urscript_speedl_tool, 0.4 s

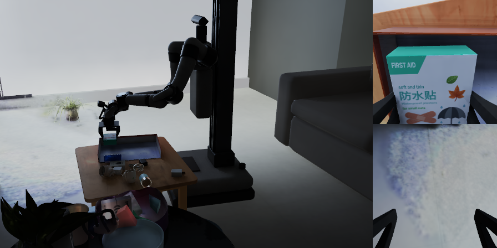R -538 783 2188, -77 64 -3, -22 -22 95, 89. L -411 757 1838, -2 100 6, 98 1 19, 65. Base. Camera 820, 0 34 94, 100 0 0

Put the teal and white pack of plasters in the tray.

speedl(in_tool([0.000, 0.000, 0.000, 0.00, 0.00, 0.00]), a=5) # right
rq_move(3) # right
speedl(in_tool([-0.008, 0.012, 0.106, -0.03, 0.00, -0.01]), a=5) # left
rq_move(107) # left
set_base([0.000, 0.000, 0.000])
